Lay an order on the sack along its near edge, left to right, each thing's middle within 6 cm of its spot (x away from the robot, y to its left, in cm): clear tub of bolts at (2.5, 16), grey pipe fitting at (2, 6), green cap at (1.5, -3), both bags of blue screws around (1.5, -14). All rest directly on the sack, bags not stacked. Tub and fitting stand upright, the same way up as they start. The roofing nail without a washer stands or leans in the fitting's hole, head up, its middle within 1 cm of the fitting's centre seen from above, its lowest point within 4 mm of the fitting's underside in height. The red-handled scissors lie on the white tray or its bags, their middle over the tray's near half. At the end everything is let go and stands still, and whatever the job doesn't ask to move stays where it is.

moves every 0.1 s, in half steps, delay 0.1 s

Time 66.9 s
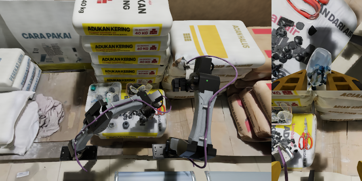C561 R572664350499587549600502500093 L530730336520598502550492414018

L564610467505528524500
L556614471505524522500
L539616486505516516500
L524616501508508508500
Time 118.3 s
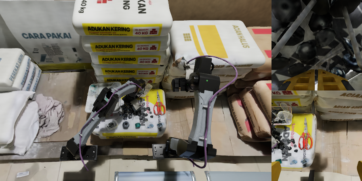C561 R572664350499587549600502500093 L496758362479597490425477438000

L490498502500502508500
L488500499500502508500
L488500499500502508500
L490500500500502508500
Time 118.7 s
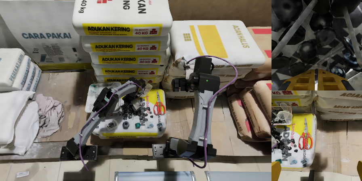C561 R572664350499587549600502500093 L496757362478597490425477438000

L490500502500502508500
L490500502500502508500
L490500502502502506500
L490498500502502506500
L488498499502502506500
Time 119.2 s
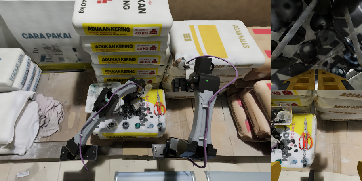C561 R572664350499587549600502500093 L496758362478597490425476438000

L488498499502502506500
L488498499502502506500
L490498500502502506500
L490498500502502506500
L490498500500502506500
L492498500
L492498500
L492498500
L492498500
L492498500
L492498502
L496498502
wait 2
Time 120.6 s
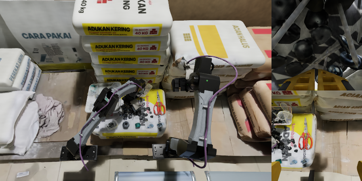C561 R572664350499587549600502500093 L495757362476597489425475439000

hold
hold
L506484500
L512464499
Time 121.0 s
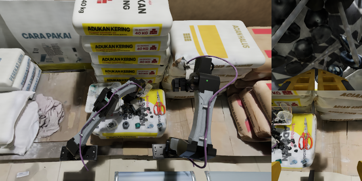C561 R572664350499587549600502500093 L495757362476596490425475439000

L514450491504506502510
L511448481508510504510
L505462478506510504507
L507464482506508502500
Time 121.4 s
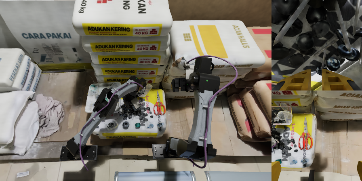C561 R572664350499587549600502500093 L495755362473596491424473440009

L510458495506504496500
L506456502506502494500
L506456502506500494500
L506456502506500494500
L508456500506500494500
L508456500506500494500
L508456500506500494500
L508456502506500494500
L508456502506500494500
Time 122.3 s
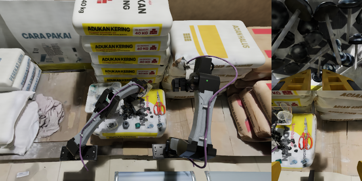C561 R572664350499587549600502500093 L495755360471595491424471442010

L506460502506500494500
L506468502506500496500
L504472500504500496500
L504472500504500496500
